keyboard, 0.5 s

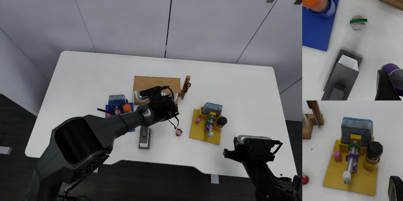R 299 630 145, 5 65 76, 100 1 -7, 12. L 19 699 265, -10 96 27, 93 0 36, 27. Camera 858, 0 91 42, 100 0 0

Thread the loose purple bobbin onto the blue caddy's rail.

R> x7 L> a66 r9 s29 k4 e6 x6
